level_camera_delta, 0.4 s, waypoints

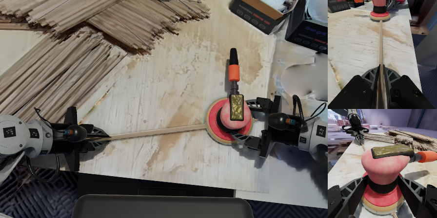R 169 779 146, -84 47 27, 31 -1 95, 64. L -141 804 101, 71 70 9, 12 1 -99, 11. Camera 815, 0 98 21, 100 0 0

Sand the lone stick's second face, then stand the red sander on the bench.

R479501494499499500459 L500500500500500500489
